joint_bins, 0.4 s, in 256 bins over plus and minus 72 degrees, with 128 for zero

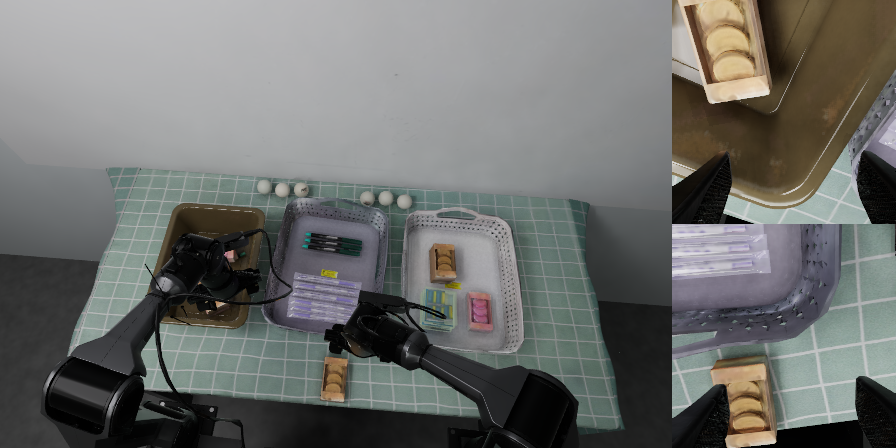R joints 58 94 -63 -5 61 68, 175 -49 108, 7 -1 -100, -9 -100 0, 71. L joints -10 87 -56 -4 63 -37, 252 227 123, 1 0 -100, 42 -91 1, 71. Camera -30 0 980, 49 2 -87, 8 -100 2

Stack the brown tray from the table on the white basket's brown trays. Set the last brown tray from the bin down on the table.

147 136 125 126 124 143 184 146 138 123 127 125 134 184
